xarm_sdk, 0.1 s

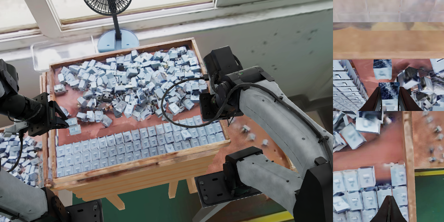R 188 -217 81, 28 -2 -96, -10 -99 -1, 0. L 260 196 55, 3 -45 -89, 100 2 2, 19. Camera -116 -6 737, 45 -11 -88, -22 -97 1
right.set_servo_cartesian([188.2, -216.7, 81.4, -179.6, -16.1, -6.0])
right.set_gripper_position(0)
left.set_servo_cartesian([260.2, 196.4, 55.0, 178.7, 26.9, 90.7])
left.set_gripper_position(161)

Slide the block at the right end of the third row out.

right.set_servo_cartesian([193.1, -222.8, 67.7, -179.4, -19.7, 0.3])
left.set_servo_cartesian([252.7, 195.3, 50.0, 180.2, 28.2, 91.4])
left.set_gripper_position(58)
